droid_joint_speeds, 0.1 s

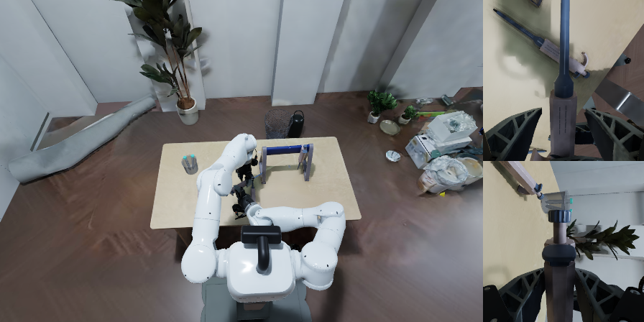R joints -29 -60 -15 -110 -11 52 -16, 442 101 169, 81 53 -26, 23 12 97, 26. L joints -16 -95 64 -44 -82 56 -77, 470 58 172, -31 0 -95, -78 -58 26, 49. Camera -183 43 1381, 55 2 -83, 2 -100 -1

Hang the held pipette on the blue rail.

[0.00, 0.00, 0.00, 0.00, 0.00, 0.00, 0.00, 1.00, -0.10, -0.06, 0.11, 0.15, 0.13, -0.04, -0.32, 0.37]
